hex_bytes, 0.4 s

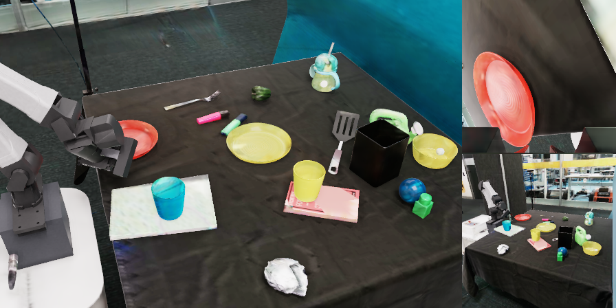R -345 750 966, 19 76 62, -26 65 -72, 23. Camera 805, 0 61 79, 100 0 0

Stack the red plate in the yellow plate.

8017F98048048057FDAE8
